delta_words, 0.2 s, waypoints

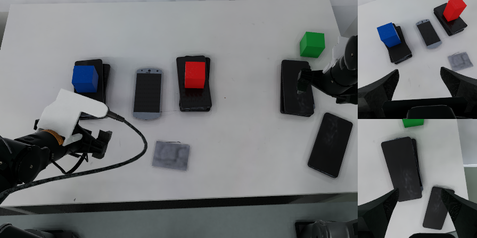R 345 654 350, 5 99 16, 96 -1 -28, 92. L -190 610 238, 20 83 53, 94 0 -35, 93. Camera 728, 1 92 40, 100 -1 0

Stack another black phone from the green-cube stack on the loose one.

R left 13 up 10 away 19 tipaway 1 ccw 2 open 1 L right 0 open 1
